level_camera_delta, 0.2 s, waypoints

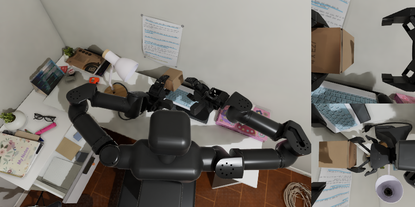R 172 847 559, -69 35 64, -23 -93 28, 101. L 88 886 619, 62 9 78, 21 94 -27, 81. Camera 1064, 1 88 47, 100 -1 0

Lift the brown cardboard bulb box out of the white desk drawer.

R485506510500500500501 L500500500500500500495
